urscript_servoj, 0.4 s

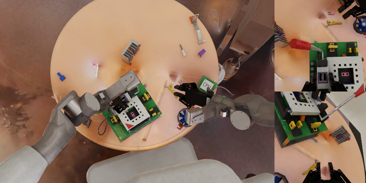R joints 31 50 -106 -68 4 -22 -30, 347 -191 81, 62 60 -50, 75 -26 61, 18. L joints -36 29 76 -84 -23 38 -23, 369 0 120, 13 -48 -86, -97 -26 0, 26. Camera 113 32 1304, 22 -7 -97, -30 -95 0
servoj([0.5462, 0.8679, -1.8457, -1.1950, 0.0684, -0.3849, -0.5318]) # right
rq_move(191) # right
servoj([-0.6275, 0.5119, 1.3337, -1.4617, -0.3930, 0.6557, -0.3989]) # left
rq_move(159) # left

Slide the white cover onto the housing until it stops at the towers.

rq_move(193) # right
servoj([-0.6321, 0.5119, 1.3309, -1.4617, -0.3930, 0.6558, -0.4012]) # left
rq_move(105) # left
